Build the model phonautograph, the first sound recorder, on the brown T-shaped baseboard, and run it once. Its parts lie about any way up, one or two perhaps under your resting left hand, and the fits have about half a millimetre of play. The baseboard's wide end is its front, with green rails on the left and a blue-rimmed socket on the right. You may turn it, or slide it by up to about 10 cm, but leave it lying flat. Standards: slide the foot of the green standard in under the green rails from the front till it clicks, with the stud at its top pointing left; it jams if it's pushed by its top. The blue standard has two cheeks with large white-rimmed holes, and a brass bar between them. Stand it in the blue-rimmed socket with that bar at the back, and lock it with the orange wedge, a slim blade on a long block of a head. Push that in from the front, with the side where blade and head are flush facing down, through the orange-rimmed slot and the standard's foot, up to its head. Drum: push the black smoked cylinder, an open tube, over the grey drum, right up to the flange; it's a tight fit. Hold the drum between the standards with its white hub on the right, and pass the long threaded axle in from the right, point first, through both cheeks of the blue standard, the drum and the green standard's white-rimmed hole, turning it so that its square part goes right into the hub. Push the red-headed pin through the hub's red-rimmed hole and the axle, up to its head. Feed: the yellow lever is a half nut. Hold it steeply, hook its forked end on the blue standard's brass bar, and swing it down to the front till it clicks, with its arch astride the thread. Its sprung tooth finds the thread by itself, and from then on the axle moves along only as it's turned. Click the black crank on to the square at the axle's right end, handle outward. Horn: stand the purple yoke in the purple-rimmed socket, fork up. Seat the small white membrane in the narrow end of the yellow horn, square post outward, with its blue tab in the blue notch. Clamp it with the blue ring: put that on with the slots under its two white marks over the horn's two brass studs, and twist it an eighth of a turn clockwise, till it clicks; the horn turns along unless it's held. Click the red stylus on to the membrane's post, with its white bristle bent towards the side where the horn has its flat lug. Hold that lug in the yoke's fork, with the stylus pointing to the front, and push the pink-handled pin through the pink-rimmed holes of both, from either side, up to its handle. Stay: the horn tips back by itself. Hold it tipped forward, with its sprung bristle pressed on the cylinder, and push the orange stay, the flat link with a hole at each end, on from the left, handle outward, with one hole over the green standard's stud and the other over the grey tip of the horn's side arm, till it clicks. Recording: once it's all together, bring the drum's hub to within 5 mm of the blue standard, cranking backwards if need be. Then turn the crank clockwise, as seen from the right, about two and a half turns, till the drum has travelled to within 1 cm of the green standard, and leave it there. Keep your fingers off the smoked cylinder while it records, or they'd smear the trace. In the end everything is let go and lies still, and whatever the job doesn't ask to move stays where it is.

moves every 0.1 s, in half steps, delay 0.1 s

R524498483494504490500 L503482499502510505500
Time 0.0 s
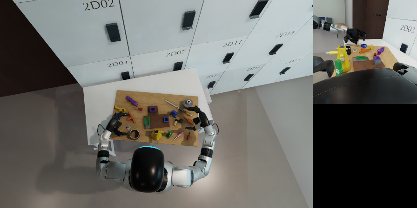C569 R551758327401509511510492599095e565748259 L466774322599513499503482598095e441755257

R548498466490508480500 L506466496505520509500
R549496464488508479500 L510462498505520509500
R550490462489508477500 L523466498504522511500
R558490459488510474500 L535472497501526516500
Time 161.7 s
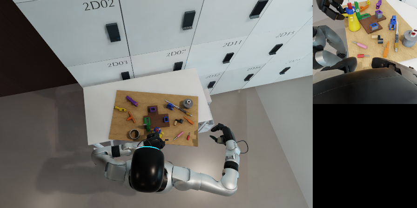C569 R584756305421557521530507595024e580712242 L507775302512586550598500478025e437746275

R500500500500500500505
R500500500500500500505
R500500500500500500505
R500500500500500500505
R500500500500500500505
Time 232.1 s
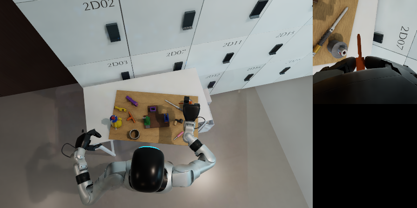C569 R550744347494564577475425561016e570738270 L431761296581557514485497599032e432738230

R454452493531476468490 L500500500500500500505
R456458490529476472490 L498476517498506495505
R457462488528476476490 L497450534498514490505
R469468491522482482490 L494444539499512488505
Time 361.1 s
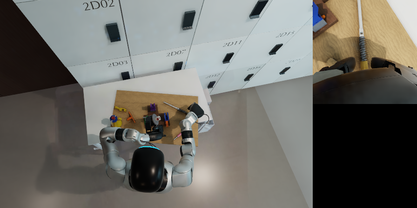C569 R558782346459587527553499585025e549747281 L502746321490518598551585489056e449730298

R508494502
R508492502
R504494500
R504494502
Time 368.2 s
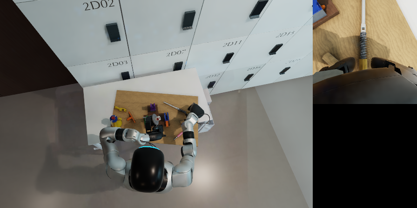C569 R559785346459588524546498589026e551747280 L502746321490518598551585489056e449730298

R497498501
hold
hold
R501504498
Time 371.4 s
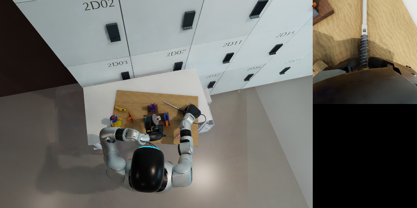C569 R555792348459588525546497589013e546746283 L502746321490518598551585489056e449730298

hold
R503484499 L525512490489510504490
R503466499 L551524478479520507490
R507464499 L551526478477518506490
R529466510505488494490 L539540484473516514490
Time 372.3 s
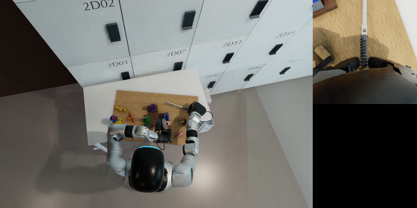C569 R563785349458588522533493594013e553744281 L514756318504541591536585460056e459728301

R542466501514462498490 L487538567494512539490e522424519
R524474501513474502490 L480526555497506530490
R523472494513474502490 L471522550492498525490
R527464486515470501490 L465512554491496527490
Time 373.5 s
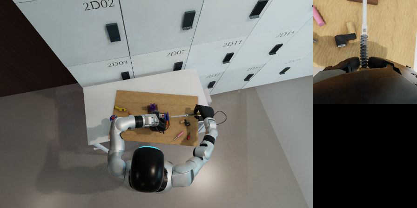C569 R569780341449585510487481597013e565739276 L507770334492554584505584446056e467712305

R507488504505504503490 L497530505
R509488504505504503490 L498524508e516498499
R507490504504504502490 L496520507e516490499
R508494502 L495512506
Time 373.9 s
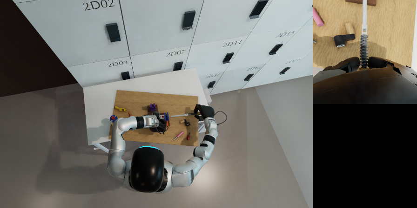C569 R569779341448585511488479597013e565739276 L508775334492554584505584446056e468715305

R505496503 L493512505
L495510506
L497514505
L497518505e519494498
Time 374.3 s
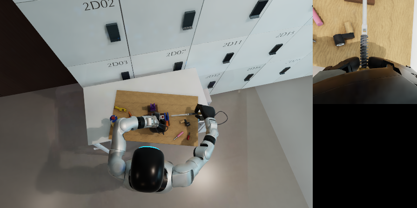C569 R570779341448584513489479597013e565738276 L507777334492554584506584446056e470714304

L495510506e516490499
L493506505
L489502508502494501490
L494498508
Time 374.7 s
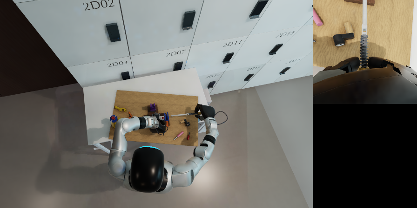C569 R570778341448584513489479597013e565738276 L507779334492554584505584446056e472714304

L495498506
L495498506
L496498507
L497498505
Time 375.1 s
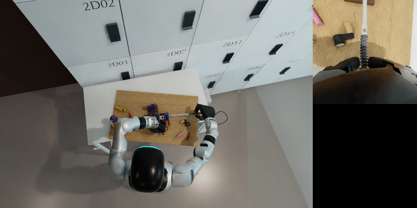C569 R570778341448584513489479597013e565738276 L507779334491554584506584446056e472714304

hold
hold
hold
L504500500498498499490
L509500500496496498490
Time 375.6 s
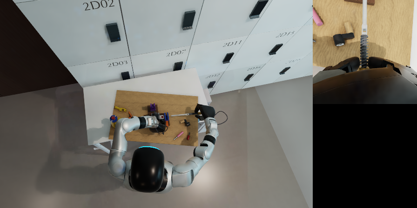C569 R570778341448585513489479597013e565738276 L507779335491553584506584447056e472714304

L508498502
L506498501
hold
hold
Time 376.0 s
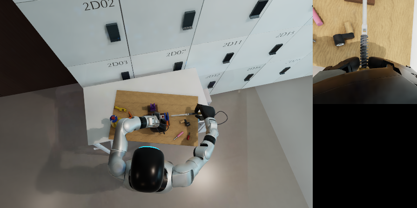C569 R570778341448585513489479597013e565738276 L508779335489554583507584446056e473714304

hold
hold
hold
hold
R498498499
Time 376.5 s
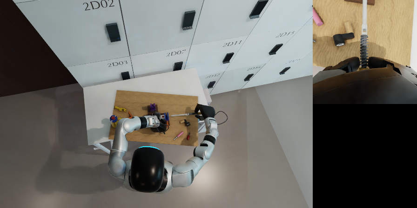C569 R570778341448585513489479597013e565738276 L508779335489554583508584446056e473714304

R496496498501496498490
R492498498
R488498497
R486500497
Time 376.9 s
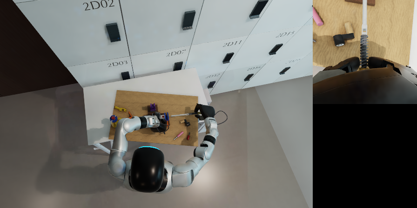C569 R570778341449585512487478597013e566739276 L508779335489555583508584446056e473714304

R483498498
R482496500
R482498500
R481498502
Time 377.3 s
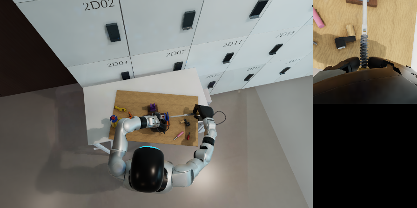C569 R568778340450586512486479597013e566741273 L508779335489555583508584446056e473714304

R480500499
R481502497
R480500499
R480498499
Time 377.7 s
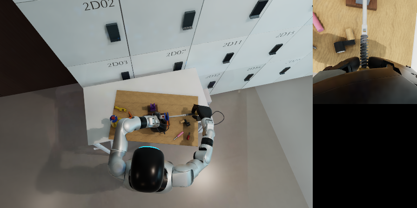C569 R565778340450586512486479597013e566742272 L508779335489555583508584446056e473714304

R480500499
R480500499
R480500499
R484502497
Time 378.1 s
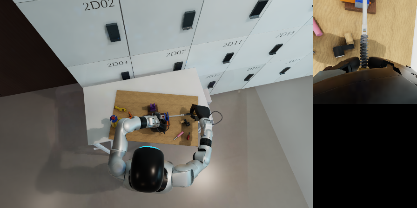C569 R563778340450586512486478597013e565743271 L508779335489555583508584446056e473714304

R488502497
R492502498
R494502499
R496502498
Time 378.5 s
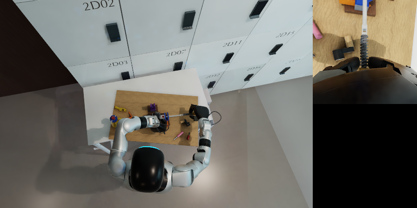C569 R561778340450585512487478597013e565744270 L508779335489555583508584446056e473714304

R492502498
R487502498
R489500499
R488500497
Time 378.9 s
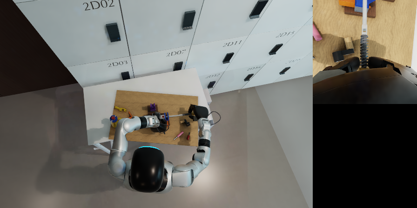C569 R560778340449585512487478597013e565744270 L508779335489555583508584446056e473714304

R488502497
R486502497
R485502499
R486502497
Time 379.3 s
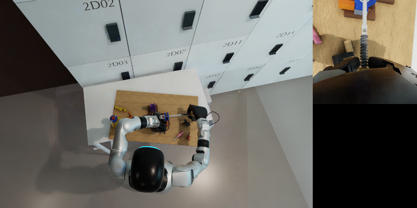C569 R558778340448585512487478597013e564745269 L508779335489555583508584446056e473714304

R490502497
R495502497
R495504497
R495504497
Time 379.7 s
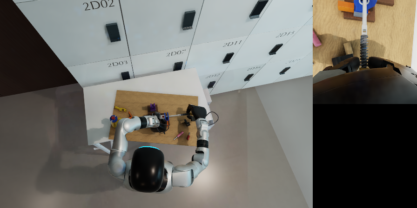C569 R557777340448585513487478597013e564746269 L508779335489555583508584446056e473714304

R496504498
hold
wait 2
R494502499
R487500498
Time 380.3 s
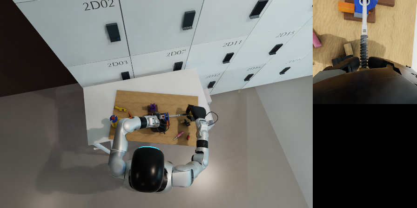C569 R557778340448585512487478597013e564746268 L508779335489555583508584446056e473714304

R483500498
R485498499
R485498499
R485498499
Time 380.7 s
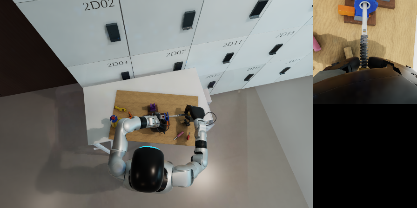C569 R554778339448585512487478597013e563747268 L508779335489555583508584446056e473714304

R483498498
R485498499
R483498498
R483498498
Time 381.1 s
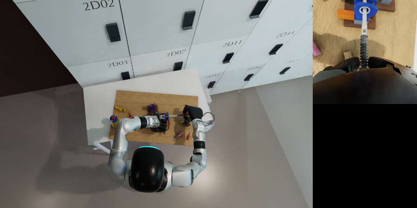C569 R552778339448585512487478597013e562748267 L508779335489555583508584446056e473714304

R481498497
R483500498
R485500499
R483500498
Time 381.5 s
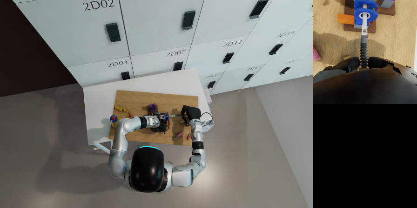C569 R549778339448585512487478597013e561749267 L508779335489555583508584446056e473714304

R483500498
R483498498
R487498500
R487498498
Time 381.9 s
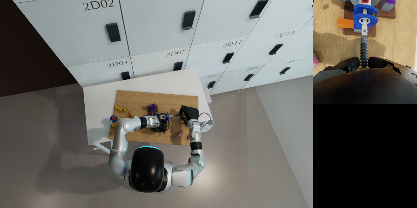C569 R546778338448585512487478597013e560750267 L508779335489555583508584446056e473714304

R487500498
R487500498
R487500500
R485498499
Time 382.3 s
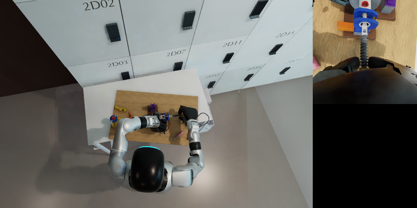C569 R545778338448585512487478597013e559750266 L508779335489555583508584446056e473714304

R485498499
R487498498
R487500498
R487500498
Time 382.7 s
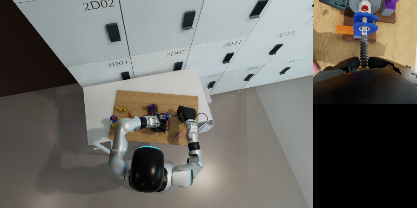C569 R543778338448585512488478597013e559751266 L508779335489555583508584446056e473714304

R485500499
R485500499
R485500499
R487498498
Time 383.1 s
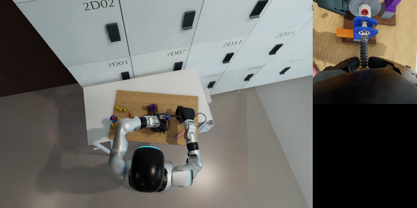C569 R541778338448585512487478597013e558752266 L508779335489555583508584446056e473714304

R487498498
R486500497
R483500498
R483500498
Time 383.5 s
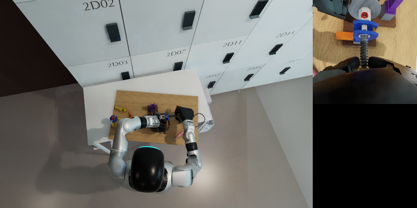C569 R539778338448585512488479597013e557752266 L508779335489555583508584446056e473714304

R485500499
R483498498
R483498498
R483498498
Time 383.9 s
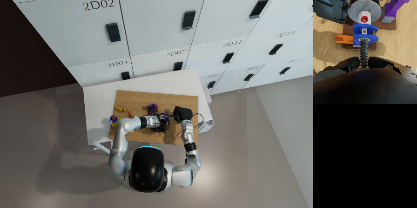C569 R537778337448585512488479597013e556753266 L508779335489555583508584446056e473714304

R481498497
R479498498
R479498498
R477498498
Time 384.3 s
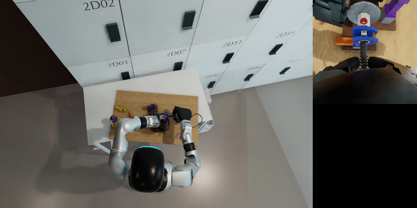C569 R536778337449585513489479597013e555753266 L508779335489555583508584446056e473714304

R477496498
R481496497
R477498498
R475498497
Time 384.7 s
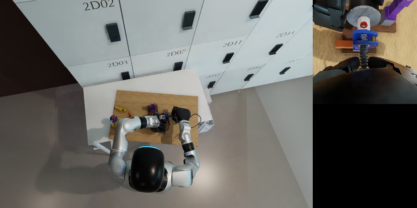C569 R534778337449585513489479597013e554753266 L508779335489555583508584446056e473714304

R477498498
R481496497
R481496497502494501490
R481496497502494501490
